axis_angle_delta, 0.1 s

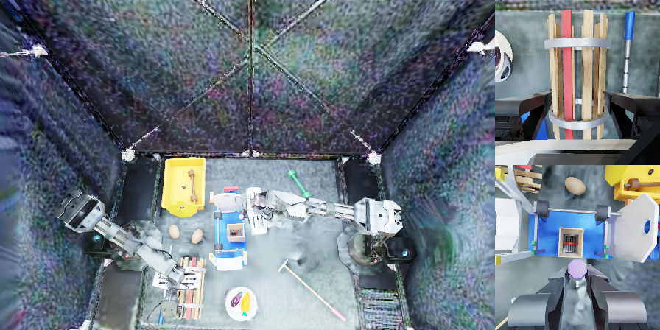R 57 17 257, 2 34 -94, 99 13 7, 16. L -157 224 150, -16 -2 -99, 1 100 -2, 61. Camera -225 -6 1236, 45 2 -89, 2 -100 -1

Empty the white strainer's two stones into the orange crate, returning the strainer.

right position: 0.9 -2.9 -1.7; rotation: -0.92 -0.35 0.18 7.6; gripper: 0.0
left position: 0.0 0.0 0.0; rotation: -0.06 0.30 0.95 0.1; gripper: 6.2
